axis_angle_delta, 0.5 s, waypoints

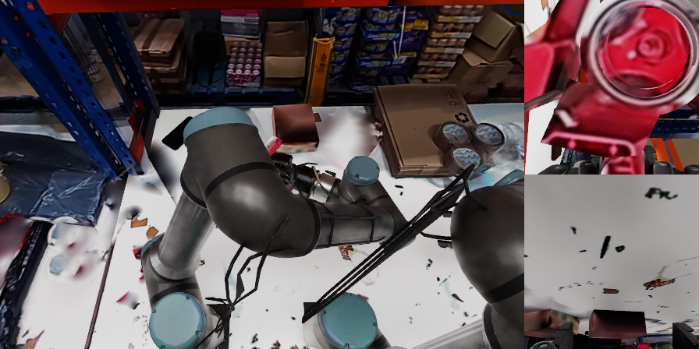R 233 -483 139, 36 77 -53, -91 42 0, 87. L 430 -5 191, 49 87 -1, 0 1 100, 38. Camera -103 -7 950, 54 0 -84, -2 -100 -1

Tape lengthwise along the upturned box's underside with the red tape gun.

right position: 0.0 0.0 0.0; rotation: -0.64 -0.42 -0.65 0.1; gripper: 8.8
left position: -0.2 0.0 -1.5; rotation: 0.34 -0.63 -0.70 0.7; gripper: 0.0
